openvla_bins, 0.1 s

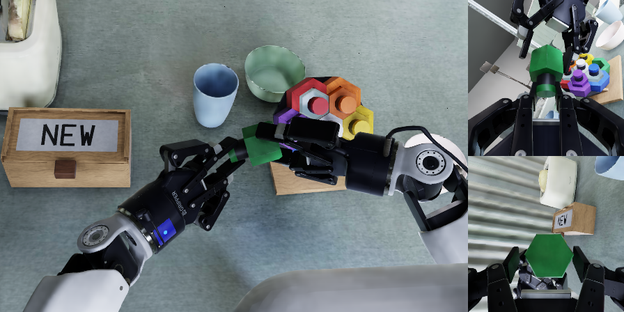R 41 -18 764, -94 -20 27, 17 41 90, 68. L -4 -3 769, 70 -57 42, 30 78 55, 27. Camera 845, 13 -54 -83

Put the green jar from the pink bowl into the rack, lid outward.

136 128 126 128 128 128 197 128 128 128 128 128 128 0
